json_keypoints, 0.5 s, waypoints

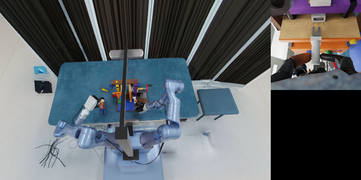R 333 -39 154, 69 72 4, 1 5 -100, 15, tips 4 103 106, -8 118 132, -13 79 74, -29 85 66, -47 88 59. L 316 216 218, 28 -77 -57, 49 -40 78, 35, tips -2 100 116, 14 132 135, 23 76 91, 36 82 75, 55 87 71. Camera -157 -29 1265, 47 -2 -88, -5 -100 -1
{"right": {"points": [250.2, -125.6, 149.4, 332.6, -39.4, 171.5, 332.8, -37.8, 136.6], "thumb": [3.6, 103.3, 105.7], "index": [-7.9, 118.3, 132.1], "middle": [-12.8, 78.6, 73.8], "ring": [-29.0, 84.6, 65.9], "little": [-46.6, 87.6, 58.9]}, "left": {"points": [282.2, 309.0, 286.6, 329.0, 205.5, 239.2, 302.5, 227.3, 196.8], "thumb": [-1.6, 100.0, 115.5], "index": [14.4, 132.4, 135.0], "middle": [22.8, 75.7, 91.4], "ring": [36.4, 81.6, 75.5], "little": [54.8, 87.4, 71.4]}}

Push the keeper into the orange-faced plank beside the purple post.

{"right": {"points": [260.4, -124.5, 148.1, 342.8, -37.5, 160.1, 342.9, -37.2, 140.1], "thumb": [3.6, 103.2, 105.8], "index": [-7.9, 118.2, 132.1], "ring": [-28.9, 84.6, 65.8], "little": [-46.6, 87.6, 58.8]}, "left": {"points": [284.1, 340.6, 284.2, 334.8, 237.3, 238.1, 303.1, 261.5, 190.7], "thumb": [-1.7, 100.5, 114.8], "index": [14.4, 132.2, 135.0]}}
